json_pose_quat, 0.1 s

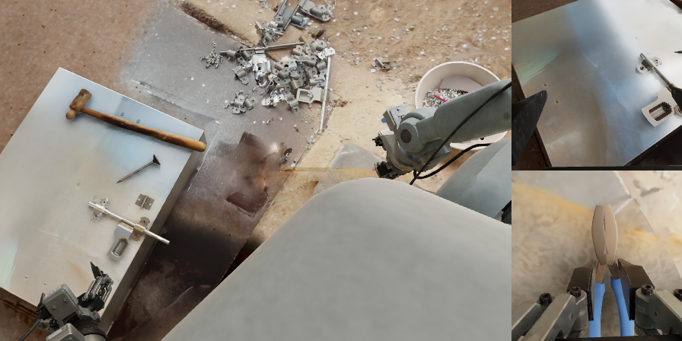R 139 -465 37, -1 0 -100, -39 -92 1, 21. L 412 203 231, 80 -12 -59, -14 -99 1, 101. Camera 88 17 1200, 23 -22 -95, -68 -73 0
{"right": {"position": [0.139, -0.465, 0.037], "rotation": [0.002, 0.980, -0.200, -0.003], "gripper": 0.021}, "left": {"position": [0.412, 0.203, 0.231], "rotation": [0.039, 0.889, -0.061, 0.453], "gripper": 0.101}}

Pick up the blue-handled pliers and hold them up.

{"right": {"position": [0.141, -0.463, 0.060], "rotation": [0.000, 0.980, -0.199, 0.000], "gripper": 0.000}}
